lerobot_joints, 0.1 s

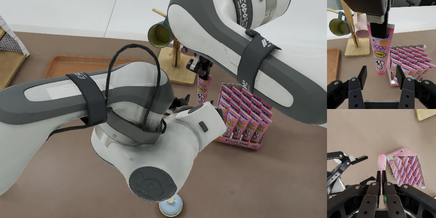R joints 68 12 -33 -82 3 92 -24, 478 -34 325, 2 -3 -100, 88 -48 3, 5. L joints -35 -10 -22 -131 82 151 -107, 443 -30 258, 84 -21 -51, -23 -97 3, 58. Camera 2 2 851, 57 7 -82, 12 -99 -1
{"right_j1.pos": 67.6, "right_j2.pos": 11.9, "right_j3.pos": -32.7, "right_j4.pos": -81.5, "right_j5.pos": 2.8, "right_j6.pos": 92.2, "right_j7.pos": -24.4, "right_grip.pos": 6, "left_j1.pos": -34.5, "left_j2.pos": -10.3, "left_j3.pos": -22.3, "left_j4.pos": -131.3, "left_j5.pos": 82.4, "left_j6.pos": 150.8, "left_j7.pos": -106.8, "left_grip.pos": 66}

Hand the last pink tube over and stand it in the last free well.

{"right_j1.pos": 67.9, "right_j2.pos": 7.9, "right_j3.pos": -34.3, "right_j4.pos": -91.8, "right_j5.pos": 1.8, "right_j6.pos": 98.6, "right_j7.pos": -21.0, "right_grip.pos": 0, "left_j1.pos": -36.9, "left_j2.pos": -19.3, "left_j3.pos": -22.4, "left_j4.pos": -137.7, "left_j5.pos": 76.1, "left_j6.pos": 150.0, "left_j7.pos": -103.2, "left_grip.pos": 67}
